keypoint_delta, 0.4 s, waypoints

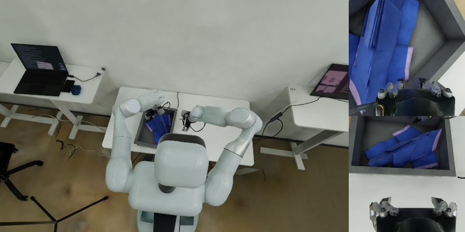R 100 1310 626, -27 95 18, 20 -13 97, 91. L -176 1381 694, -31 94 -14, -75 -33 -57, 32. Camera 1466, 2 88 47, 100 -2 0

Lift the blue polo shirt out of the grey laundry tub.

R500500500 L481560495504502502498499497
